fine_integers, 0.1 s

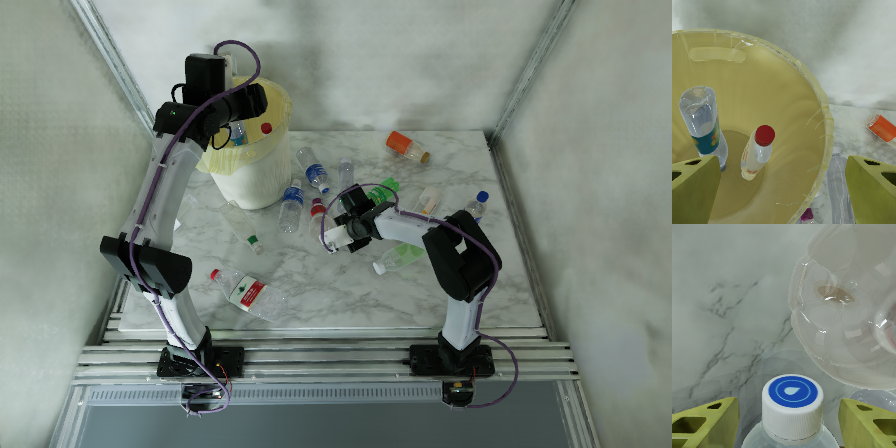R 341 -56 43, 33 27 -90, 79 45 42, 51. L 491 183 396, 84 -17 -52, -4 -97 26, 64. Camera -168 -10 963, 51 -2 -86, -1 -100 1
34071,-5551,4287,14437,25374,6083,5149,49130,18338,39628,25378,1344,13876,6399

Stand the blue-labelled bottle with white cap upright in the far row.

34386,-5403,3992,14545,25373,6247,5050,47049,20716,38005,27178,633,13686,6504
